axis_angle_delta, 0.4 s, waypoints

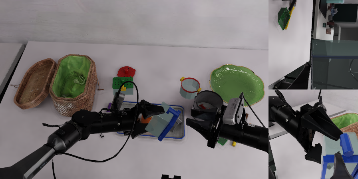R 176 -83 346, 40 90 -18, 89 -43 -15, 32. L 207 21 280, 31 -91 -28, 4 -29 96, 92. Camera -217 56 957, 62 4 -78, 6 -100 0

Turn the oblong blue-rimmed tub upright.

right position: 2.1 4.6 -1.4; rotation: 0.68 -0.73 0.06 0.8; gripper: 3.2
left position: 0.0 0.0 0.2; rotation: -0.07 -0.99 -0.09 0.3; gripper: 5.1
